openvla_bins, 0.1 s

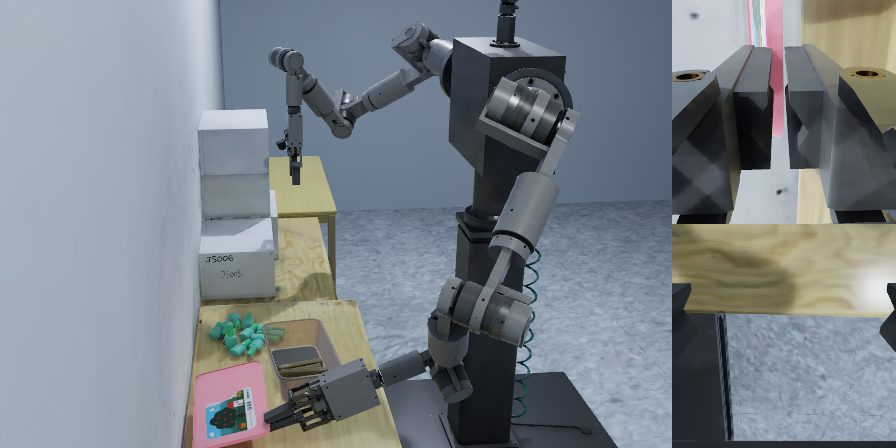R -122 -131 2345, -1 94 35, -13 -35 93, 74. L -120 378 1534, -93 37 -1, 34 86 37, 5. Camera 972, 0 -94 -34

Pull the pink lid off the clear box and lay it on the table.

128 128 128 128 128 128 255 128 132 130 128 128 128 0
